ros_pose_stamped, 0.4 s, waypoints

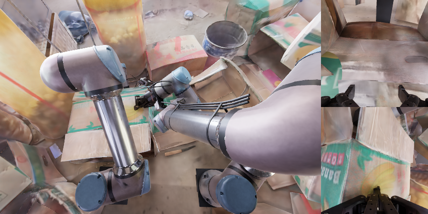R 366 146 316, -17 74 -65, -15 64 76, 0. L 467 262 65, -68 -10 -72, -14 99 0, 88. Camera 75 0 941, 43 2 -90, 2 -100 -2
right_pose: {position: {x: 0.3664, y: 0.1463, z: 0.3161}, orientation: {x: 0.102, y: -0.903, z: -0.415, w: 0.045}}
right_gripper: {position: 0.0000}
left_pose: {position: {x: 0.4670, y: 0.2622, z: 0.0649}, orientation: {x: 0.063, y: -0.926, z: 0.027, w: 0.371}}
left_gripper: {position: 0.0876}

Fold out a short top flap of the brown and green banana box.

right_pose: {position: {x: 0.3671, y: 0.1453, z: 0.3132}, orientation: {x: 0.100, y: -0.905, z: -0.411, w: 0.045}}
right_gripper: {position: 0.0001}
left_pose: {position: {x: 0.4697, y: 0.2455, z: 0.1260}, orientation: {x: 0.160, y: -0.852, z: 0.104, w: 0.487}}
left_gripper: {position: 0.0875}
